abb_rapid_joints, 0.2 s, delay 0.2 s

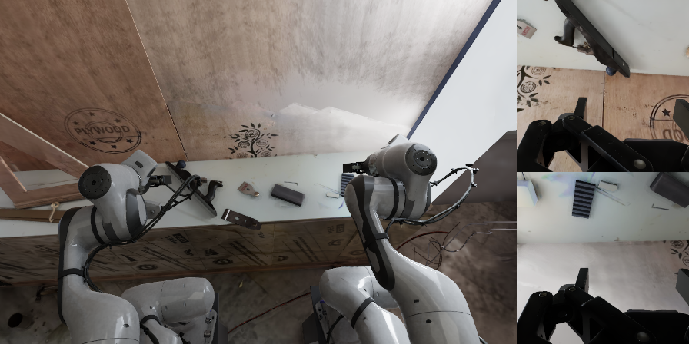R joints -4 -63 -7 -160 -2 126 -8, 351 -331 390, 49 2 -87, 2 100 3, 89. L joints 4 -64 9 -160 2 126 6, 347 339 392, 50 -1 -87, -2 100 -3, 89. Camera -154 20 1229, 52 -2 -85, -6 -100 -2
T_ROB_R: MoveAbsJ [-3.8,-62.9,-7.4,-160.2,-1.7,126.4,-7.7], vmax, fine, tool0;
T_ROB_R: g_MoveTo 88.8;
T_ROB_L: MoveAbsJ [4.1,-63.9,8.6,-160.4,2.3,126.2,6.2], vmax, fine, tool0;
T_ROB_L: g_MoveTo 88.8;

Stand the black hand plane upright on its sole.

T_ROB_L: MoveAbsJ [0.6,-55.8,10.3,-160.1,2.3,131.6,12.1], vmax, fine, tool0;
T_ROB_L: g_MoveTo 79.9;
